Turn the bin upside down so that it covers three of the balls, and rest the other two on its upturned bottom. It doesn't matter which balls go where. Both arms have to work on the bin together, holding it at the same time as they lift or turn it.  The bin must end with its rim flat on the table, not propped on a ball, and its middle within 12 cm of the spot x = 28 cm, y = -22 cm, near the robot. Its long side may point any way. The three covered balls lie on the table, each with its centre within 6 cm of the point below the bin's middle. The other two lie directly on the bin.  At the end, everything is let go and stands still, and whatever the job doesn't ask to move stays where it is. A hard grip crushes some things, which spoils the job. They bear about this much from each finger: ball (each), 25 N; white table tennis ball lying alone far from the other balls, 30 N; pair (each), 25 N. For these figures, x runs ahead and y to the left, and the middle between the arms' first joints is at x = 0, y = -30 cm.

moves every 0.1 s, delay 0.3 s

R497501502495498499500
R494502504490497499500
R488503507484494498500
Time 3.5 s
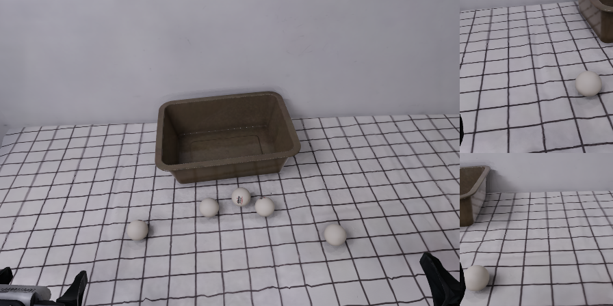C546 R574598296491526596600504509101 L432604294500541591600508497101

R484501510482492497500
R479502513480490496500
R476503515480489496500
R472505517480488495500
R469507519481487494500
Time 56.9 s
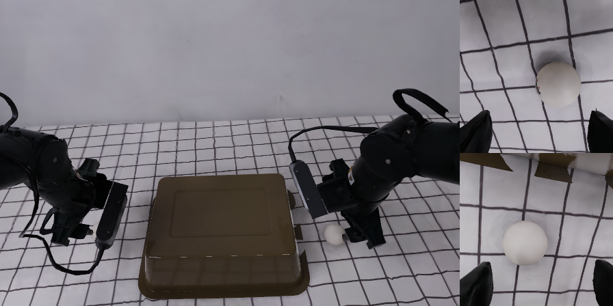C546 R544620322498598519479481596063 L434620327491597523486522403062

R505505494492503499500 L500502495493497497500
R505503493493502499500 L500499495494499498500
R505501493495501499500 L500497495495500499500
R505500493495501499500 L500496495496500499500
R505500494496501499500 L500496494496500499500
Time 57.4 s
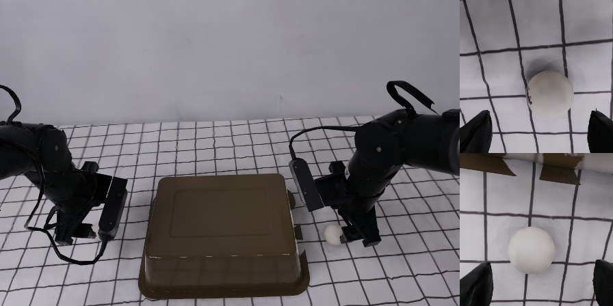C546 R544622322498599512483488598063 L434622326495599515493515401062

R505500494496501499500 L500496494496500499500
R504500495497501499500 L500497495497500499500
R502500497 L500498497
R501500498
hold
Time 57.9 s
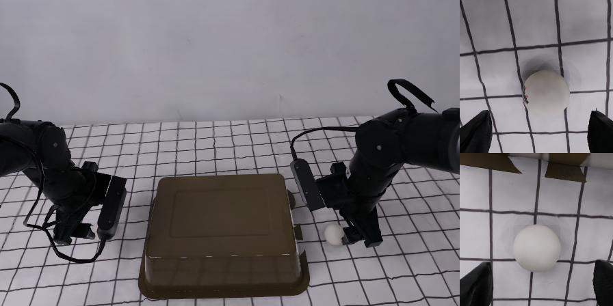C546 R545622321498600509484491598063 L434622326495599513493512401062

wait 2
R501510501 L500509501
R501518502 L499517501
R502518501 L499518501
R501519501 L499521501
R500518501 L499520501
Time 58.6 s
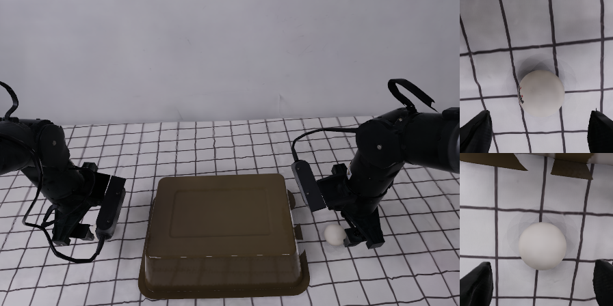C546 R546623321499600508484492598063 L434622325496599511493511401062

R500518501 L499520500
R500516500 L499517500
R500514500 L499515500
R500511500 L499513500
R501511500500499500495 L499513499500500500496
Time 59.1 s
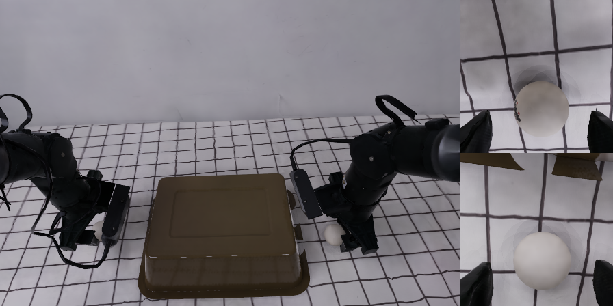C546 R546629321499600507485493599063 L433629326496599511493511401062

R501511499500499500495 L499513499
R501511499 L499513499
R500509499500499500495 L500510499500500500495
R500506499500499500495 L500508498500500500495
R501504498500499500495 L500506498500500500495
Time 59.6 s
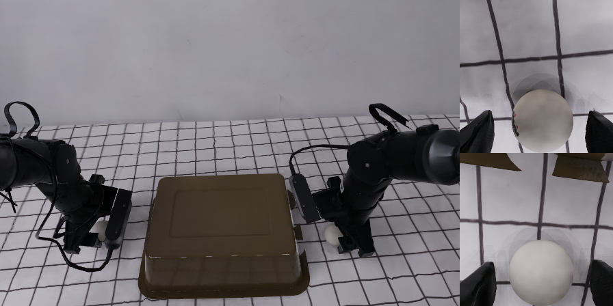C546 R546633322499600507484493598059 L433632326496599511493511401059

R501503498500500500495 L500505498500500500495
R501503498500500500495 L500505498499500500495
R501503498500500500495 L500505498499500500495
R500503499500500500495 L500504498500500500495
R500502500500500500495 L500503499500500500495
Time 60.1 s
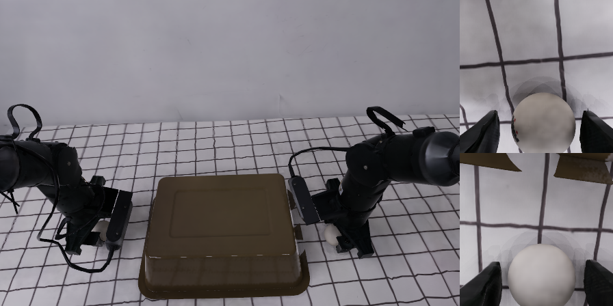C546 R546634322499600507484493598050 L433633326496599511493511401051

R500501500500500500495 L500501499500500500495
R500501499500500500495 L500500500500500500495
R500500499500500500495 L500500500500500500495
R500500500500500500495 L500500500500500500495
R500500500500500500495 L500500500500500500495
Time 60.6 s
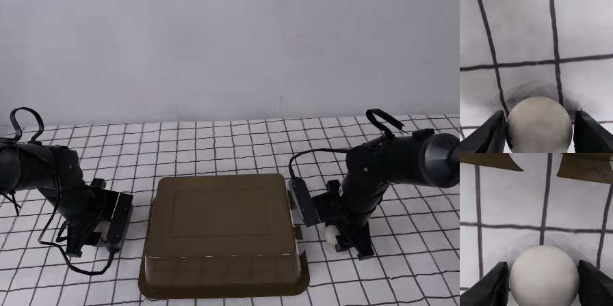C546 R546635321499600507484493598041 L433634326496599511493511401043

R500500500500500500495 L500500500500500500495
R500500500500500500495 L500500500500500500495
R500499500500500500507 L500500500500500500495
L500500500500500500507
hold
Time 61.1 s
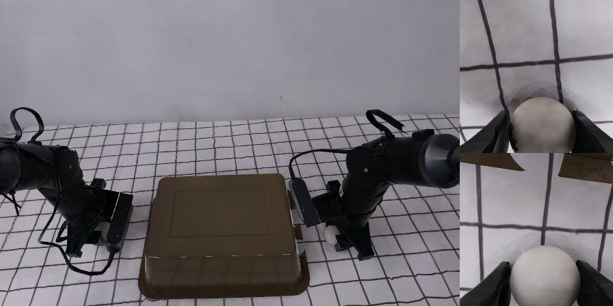C546 R546635321499600507484493598039 L433634326496599511493511401039

hold
hold
R500486500504501502500 L501489500504500500500
R500472501508502504500 L501477500507500499500
R499464501510508506500 L506470500509496495500
R499462502510515508500 L510468500510492492500
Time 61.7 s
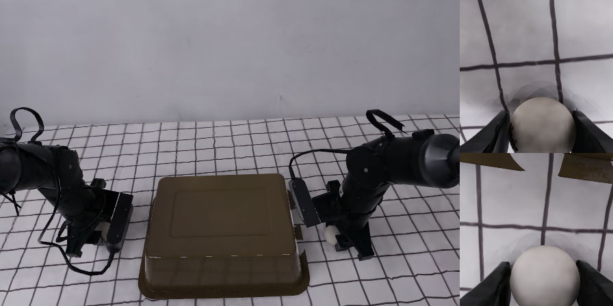C546 R546635321499600507484493598039 L433634326496599511493511401039

R499464502508520509500 L517470498508491488500
R499465501508521510500 L522471497507491486500
R499465501507521511500 L527473497506492484500
R499465500507521511500 L529474496504492483500
R496464500507521512500 L531475496503493483500
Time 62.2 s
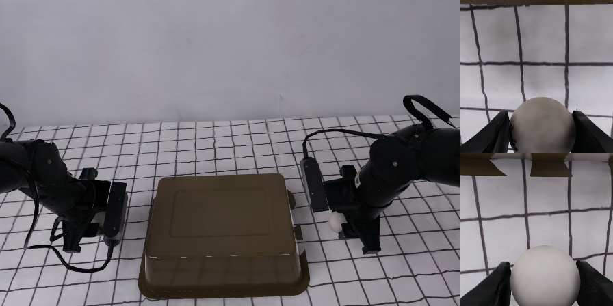C546 R545622322493598520499480598039 L437624326504597523503523403039

R493463499506520513500 L533476495503494482500
R485464499505519514500 L535477495502495482500
R477464500504518515500 L536477495502496482500
R465469502501517516500 L536477495501497482500
R458473503499516516500 L535478495501497482500
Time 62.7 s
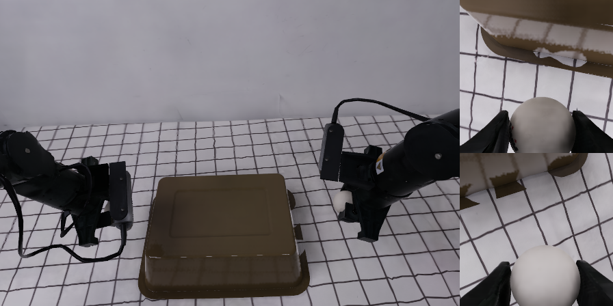C546 R544609323486594532530473591039 L448615326522593531520527406039

R465480503499512512500 L528483495500499486500
R464489502496512511500 L528484494500500487500
R460495502493513510500 L530483494499500486500
R465497502494511509500 L527484494499500488500
R463499503493512509500 L529485495498500486500
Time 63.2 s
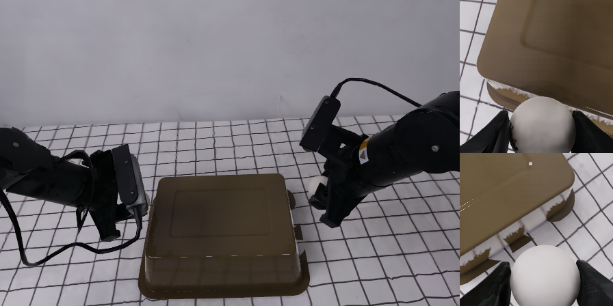C546 R531599323476590537553480582039 L459608325540585534531523408039

R461502503492513509500 L533487495497501485500
R468501504494512507500 L528489495497501488500
R471507502494509505500 L526499495495503491500
R475510503494506502500 L522507496494504494500
R477512503495504501500 L521510497493504495500
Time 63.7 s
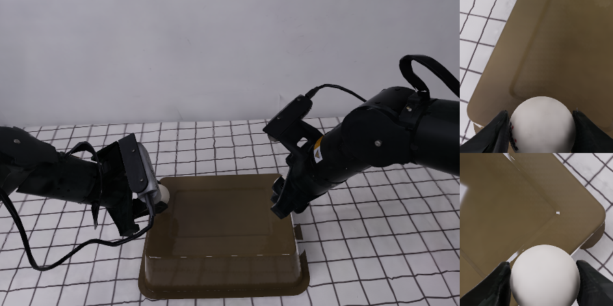C546 R517601324472590532568495573039 L469603325553578534537516408039

R483507502497502501500 L516505498495504496500
R489507502498501500500 L512504499496503498500
R493507503498500499500 L510503500497503498500
R493508502 L509504499497503499500
R494507502499500499500 L508503500497503499500
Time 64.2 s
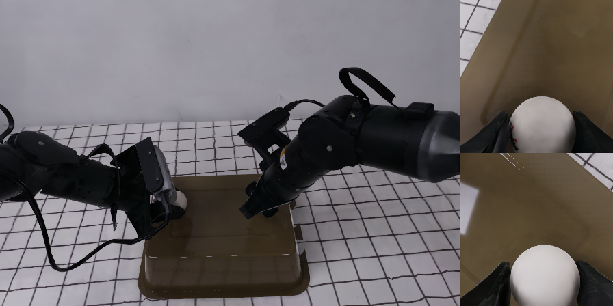C546 R510606324473592527573501568039 L475607324558577527536506407039

R494505502499500499500 L507502500498503499500
R494503502 L506501500498503499500
R495503502499500500500 L506502499498503499500
R495504502 L507502499498503499500
R495502502500500499500 L507501499498503499500
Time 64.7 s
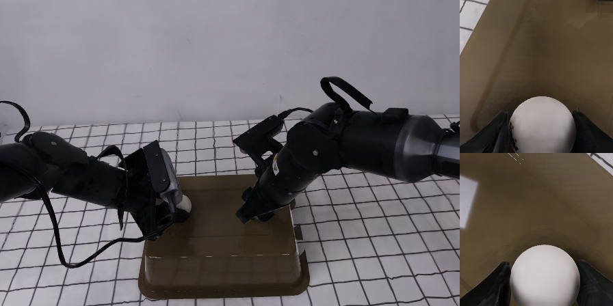C546 R509611325475594524574502568039 L477610324558578523535502406039

R495500502500500500514 L507499499499502499514
R496500502500500500506 L506499498499502499507
R497499501 L505498498
R497497501 L504497498
R497496502 L504497499
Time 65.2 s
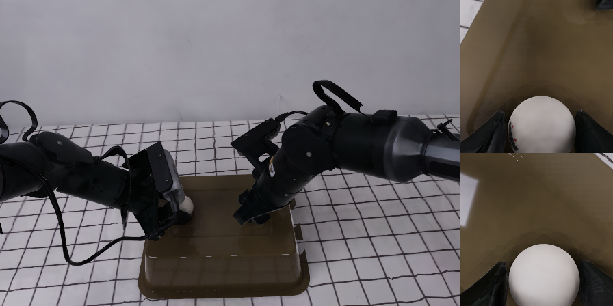C546 R508613325476594523574502567046 L477612324558578522534501406046

R497497501 L504497499
R498498500 L503498499
R499499500500500500513 L502498499500501499512
R500500500500500500513 L501499500500500499512
R500500500500500500507 L501499500500500500507
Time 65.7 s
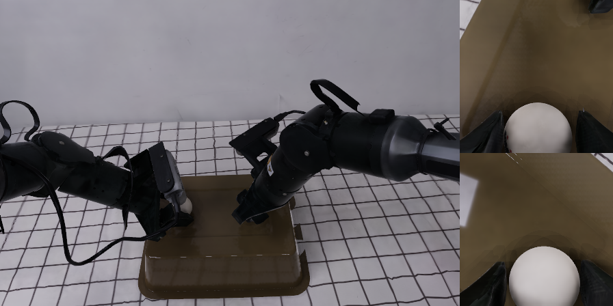C546 R507613325476594523574502567045 L478612324559578521533500406047

hold
hold
hold
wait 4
R501488499503500502500 L496487500505499499500
R502477498505500504500 L492473499509498499500
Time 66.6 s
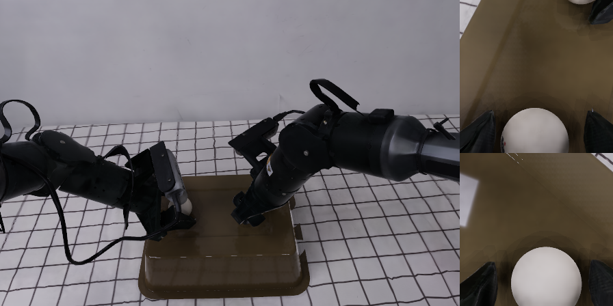C546 R507613325476594523574502567057 L479611324559578520533500405057

R511465494507501505500 L479463494513493499500
R520459491508502506500 L466461488514489499500
R530465487507503505500 L458471484512485499500
R536474486505504503500 L458480484510484500500
R533484489503504502500 L467489486507488500500
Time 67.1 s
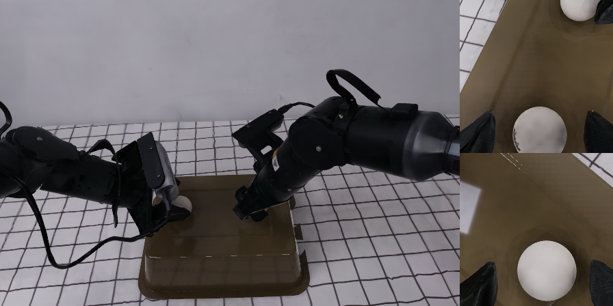C546 R508606324472592527574503567057 L476602323560574530536509407057

R530489491503504501500 L472493489505489500500
R528493491502504501500 L476495491505490501500
R525494491502504501500 L479496491504491500500
R522495492502503501500 L482497492504492500500
R518495494502503501500 L485498493503493500500
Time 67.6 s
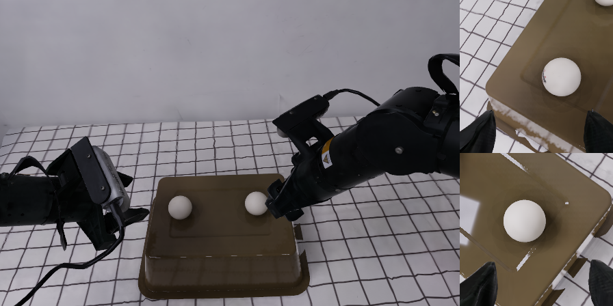C546 R519596319469589534577503563057 L461595318552570550552520417057

R513497496 L491499495502496500500
R511497497 L493500496501496500500
R511498497 L493500496501496500500
R511497497501502500500 L492500495501496500500
R511497496 L491501495501495500500
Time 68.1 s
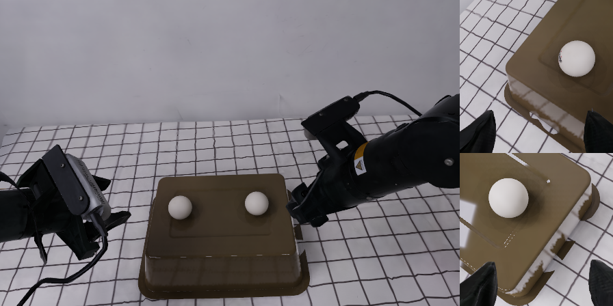C546 R525594316470588536580502561057 L455593316547568557559524423057

R512498496501502500500 L491501495502495500500
R511499497 L493501496501496500500
R508499497 L495501497
R506499498 L497501498
R505500499 L497502498
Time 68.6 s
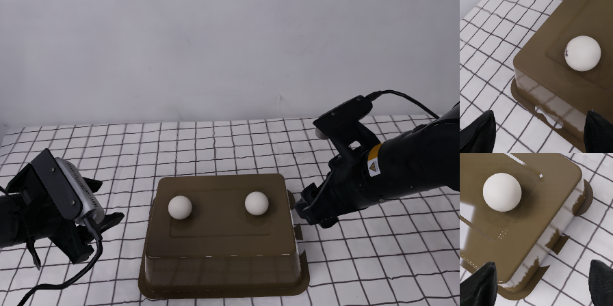C546 R528593315470588538581502559057 L453592315544566561562526426057

R505501499 L497502499
R505501499 L497502499
R505500499 L498502499
R504500500
R502500500
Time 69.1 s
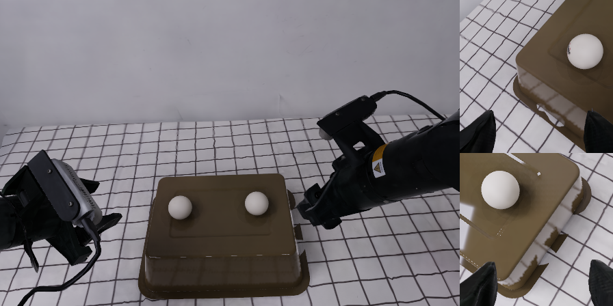C546 R529593315470587538581502559057 L452592315543566561563526427057

hold
hold
hold
hold
hold
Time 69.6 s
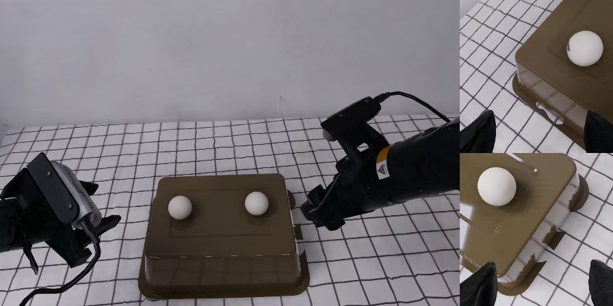C546 R530593314470587538581502558057 L452593315543566561564526428057

hold
hold
hold
hold
hold
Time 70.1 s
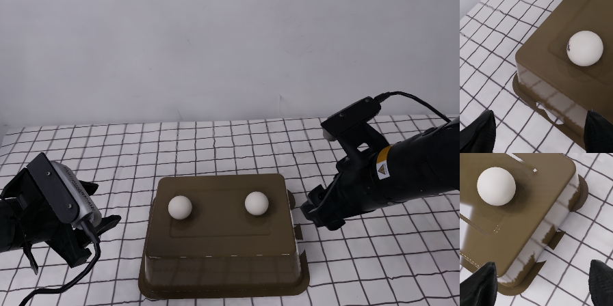C546 R530593315470587538581502558057 L452593315543566561564526427057

hold
hold
hold
hold
hold
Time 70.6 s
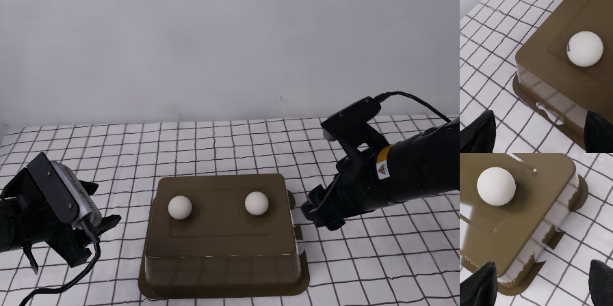C546 R530593315470587538581502558057 L452593315543566561564526427057

done
